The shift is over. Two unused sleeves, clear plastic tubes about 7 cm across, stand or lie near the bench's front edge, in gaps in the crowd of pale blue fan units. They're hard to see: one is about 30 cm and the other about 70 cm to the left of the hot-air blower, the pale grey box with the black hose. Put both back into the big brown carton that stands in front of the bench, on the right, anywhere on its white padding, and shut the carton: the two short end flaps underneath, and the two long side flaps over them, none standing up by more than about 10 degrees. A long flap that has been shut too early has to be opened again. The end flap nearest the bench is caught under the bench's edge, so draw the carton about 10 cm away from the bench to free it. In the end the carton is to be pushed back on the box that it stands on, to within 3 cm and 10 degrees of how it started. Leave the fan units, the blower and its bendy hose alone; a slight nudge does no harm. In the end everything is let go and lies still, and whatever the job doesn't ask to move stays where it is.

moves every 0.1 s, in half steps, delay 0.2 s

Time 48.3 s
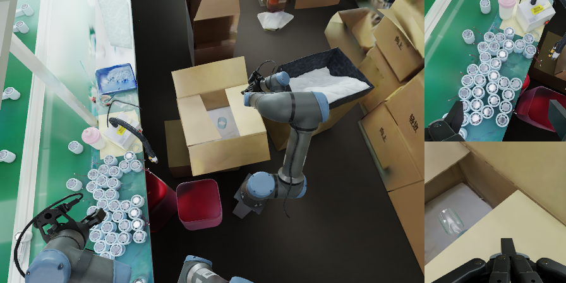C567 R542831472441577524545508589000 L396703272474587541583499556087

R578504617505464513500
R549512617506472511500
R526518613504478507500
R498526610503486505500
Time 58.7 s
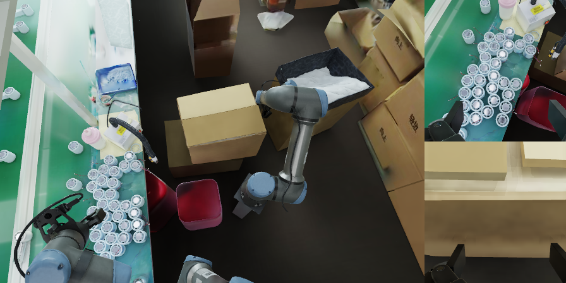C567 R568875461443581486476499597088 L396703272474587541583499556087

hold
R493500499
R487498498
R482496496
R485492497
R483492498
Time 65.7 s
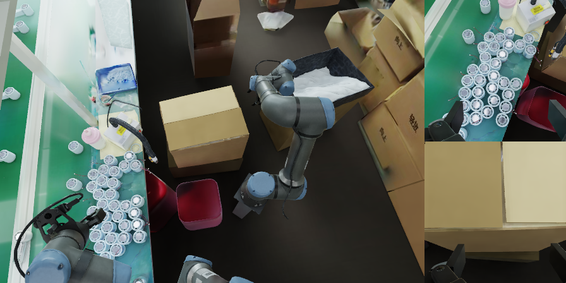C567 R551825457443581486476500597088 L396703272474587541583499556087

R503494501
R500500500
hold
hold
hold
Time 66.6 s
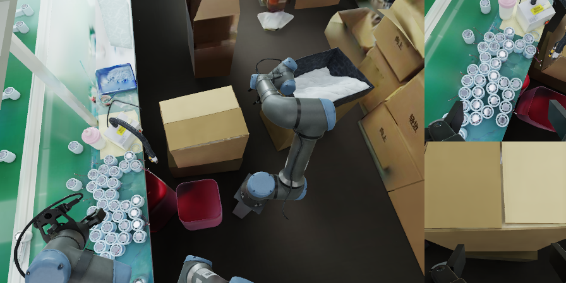C567 R551823457443581486476500597088 L396703272474587541583499556087

hold
hold
hold
hold
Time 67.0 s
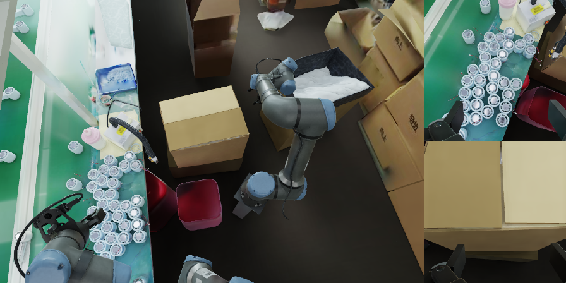C567 R551823457443581486476500597088 L396703272474587541583499556087

hold
hold
hold
hold
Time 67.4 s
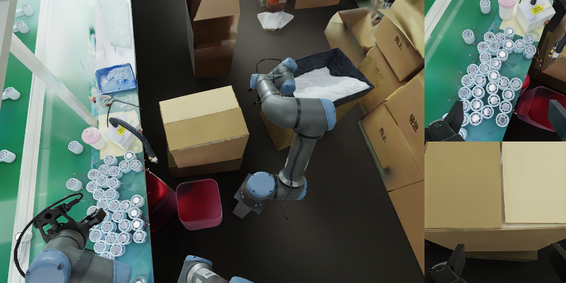C567 R551823457443581486476500597088 L396703272474587541583499556087

done
